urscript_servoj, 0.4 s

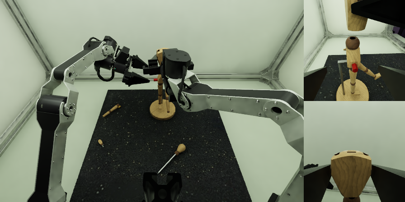R joints 42 102 73 29 34 -1, 465 -15 309, 99 14 -3, 14 -99 1, 57. L joints -8 135 129 -62 68 67, 471 50 227, -2 -94 -34, -100 2 0, 88. Camera -44 9 591, 70 4 -71, 3 -100 -3
servoj([0.7336, 1.7874, 1.2707, 0.5126, 0.5953, -0.0095]) # right
rq_move(89) # right
servoj([-0.1453, 2.3581, 2.2454, -1.0780, 1.1934, 1.1713]) # left
rq_move(1) # left

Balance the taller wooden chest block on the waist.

servoj([0.7278, 1.8285, 1.2423, 0.6049, 0.6097, -0.0052]) # right
rq_move(121) # right
rq_move(0) # left
